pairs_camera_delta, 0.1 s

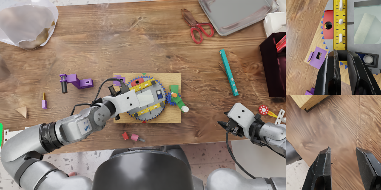R 260 76 644, -47 -17 87, 60 -78 17, 31. L -53 -3 645, 43 -38 82, 39 90 21, 12. Camera 737, 0 -24 -97

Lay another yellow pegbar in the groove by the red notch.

R: position x=+0 y=+0 z=+0 rotation rx=+0.0 ry=+0.1 rz=+0.0 grip=+1 | L: position x=+0 y=-1 z=+2 rotation rx=-0.5 ry=+0.8 rz=-0.7 grip=-12
